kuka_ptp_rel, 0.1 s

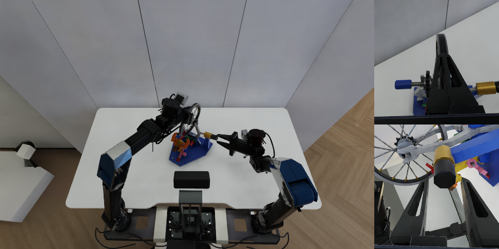R joints 14 96 -34 -39 42 90, 327 -131 159, 51 81 -30, -37 -11 -92, 37. L joints -41 111 -104 16 7 -5, 405 11 289, 77 -50 -40, -53 -85 2, 0. Camera -139 4 951, 57 2 -82, 2 -100 -1

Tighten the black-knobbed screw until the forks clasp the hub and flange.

R: PTP_REL {A1 0.39, A2 0.59, A3 -0.26, A4 -0.40, A5 -0.32, A6 0.12}
R: GRIP(36.2)
L: PTP_REL {A1 0.05, A2 0.03, A3 0.03, A4 -0.13, A5 -0.02, A6 0.08}
